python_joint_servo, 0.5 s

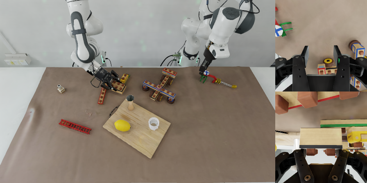R joints 15 -11 3 -161 111 137 33, 386 -167 56, 34 77 -54, -91 42 2, 64. L joints -36 -30 20 -138 11 111 -70, 400 342 220, 0 0 -100, 77 -64 0, 49. Camera 1043 -50 897, -59 1 -81, 1 100 1
right.servo_j([0.260, -0.185, 0.046, -2.818, 1.940, 2.399, 0.579])
right.gripper.move(0.064)
left.servo_j([-0.636, -0.517, 0.353, -2.414, 0.184, 1.934, -1.221])
left.gripper.move(0.049)

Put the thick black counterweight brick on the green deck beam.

right.servo_j([0.258, -0.175, 0.050, -2.811, 1.946, 2.402, 0.563])
right.gripper.move(0.024)
left.gripper.move(0.050)
